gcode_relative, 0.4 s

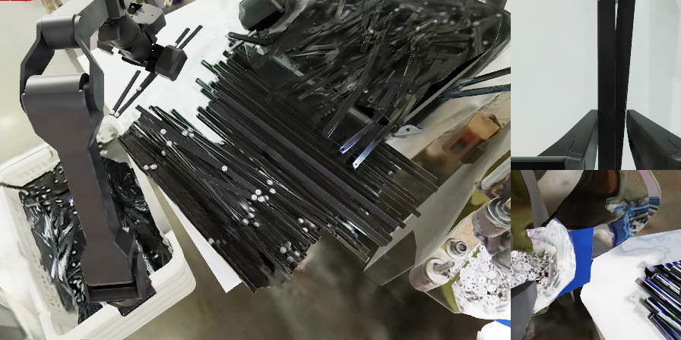R 354 -226 276, 75 1 -66, 1 -100 -1, 86. L 285 602 35, 29 9 -95, 41 -91 3, 14. Camera 98 11 713, 27 34 -90, 79 -61 0

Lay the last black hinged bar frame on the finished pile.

T1 G91 G1 X0.0 Y0.0 Z-0.3
T2 G91 G1 X-9.4 Y-5.5 Z16.8 A-0.3 B-0.2 C-7.6 S0.0
